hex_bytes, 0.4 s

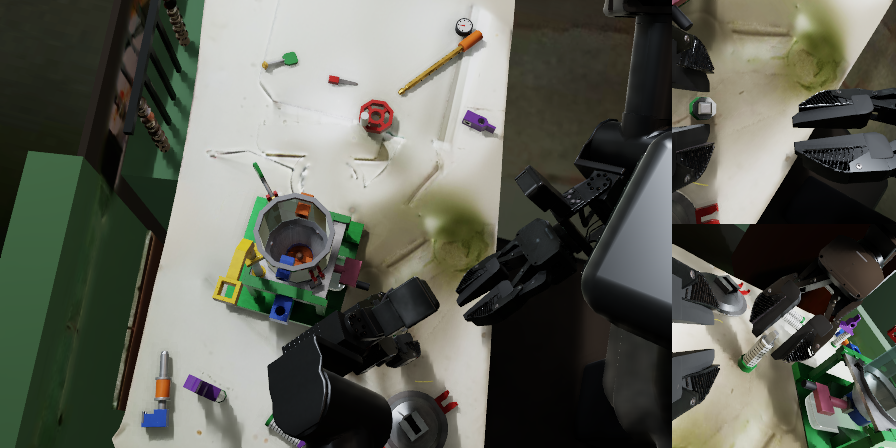R 195 1029 192, -76 43 -49, -16 61 78, 23. L 94 1045 166, 44 87 25, 49 0 -87, 30. Camera 1105, 0 96 30, 100 0 0

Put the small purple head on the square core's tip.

86392E71393768551AB797FF80767C8008008009F9
